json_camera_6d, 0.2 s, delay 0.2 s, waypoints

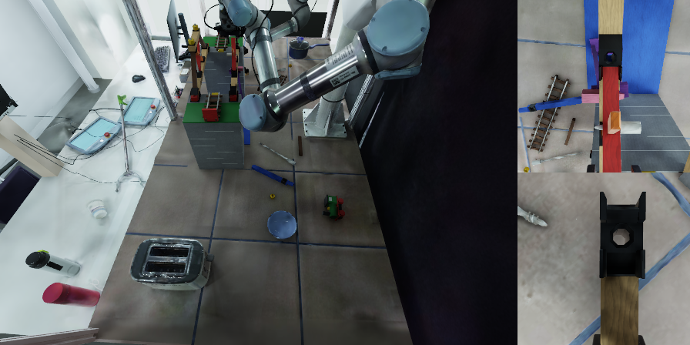R -170 -829 1747, -1 57 82, -72 57 -40, 31. L -124 -630 1056, -2 16 99, -100 2 -3, 34. Camera 1019, 1 -57 -82
{"right": {"position": [-0.170, -0.829, 1.747], "rotation": [0.691, 0.600, -0.403, -0.722, 0.566, -0.397], "gripper": 0.031}, "left": {"position": [-0.124, -0.630, 1.056], "rotation": [0.025, 0.986, -0.163, -0.999, 0.021, -0.026], "gripper": 0.034}}

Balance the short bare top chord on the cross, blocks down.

{"right": {"position": [-0.169, -0.845, 1.724], "rotation": [0.693, 0.600, -0.401, -0.721, 0.568, -0.396], "gripper": 0.000}, "left": {"position": [-0.124, -0.630, 1.056], "rotation": [0.024, 0.987, -0.162, -1.000, 0.021, -0.022], "gripper": 0.034}}
